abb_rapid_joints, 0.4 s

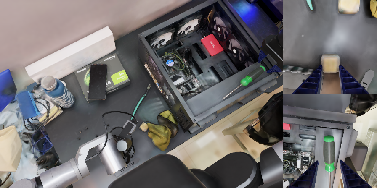R joints -50 -117 64 -75 -125 78 -33, 228 -593 277, 0 0 -100, -99 -11 0, 43. L joints -64 30 -81 -105 48 70 58, 273 -25 13, 12 -22 -97, -88 -47 0, 32. Camera 140 -31 1095, 26 -15 -95, -51 -86 0
T_ROB_R: MoveAbsJ [-49.9,-117.1,64.4,-74.7,-124.8,77.9,-33.1], vmax, fine, tool0;
T_ROB_R: g_MoveTo 43.0;
T_ROB_L: MoveAbsJ [-64.0,29.9,-80.5,-104.5,48.4,70.1,57.6], vmax, fine, tool0;
T_ROB_L: g_MoveTo 32.2;

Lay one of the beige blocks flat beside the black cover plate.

T_ROB_R: g_MoveTo 44.2;
T_ROB_L: MoveAbsJ [-66.4,31.2,-78.5,-108.7,51.1,73.5,56.1], vmax, fine, tool0;
T_ROB_L: g_MoveTo 0.0;
